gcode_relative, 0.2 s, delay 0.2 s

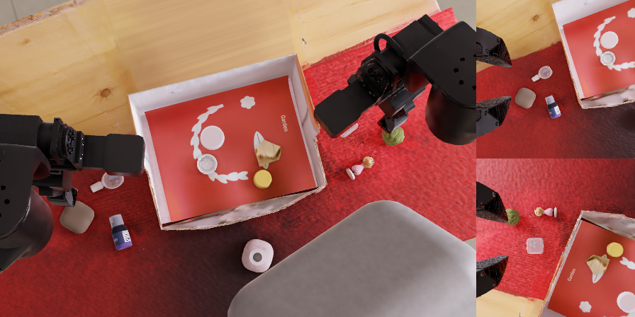R 348 -228 128, -1 0 -100, 95 31 -1, 47. L 381 240 182, 0 1 -100, -93 38 0, 42. Camera 152 61 1158, 18 -6 -98, -32 -95 0

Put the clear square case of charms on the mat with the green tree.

T1 G91 G1 X-0.5 Y0.6 Z-0.9 A0.0 B0.0 C0.0 S47.2
T2 G91 G1 X0.0 Y0.0 Z0.0 A0.0 B0.0 C0.0 S41.6
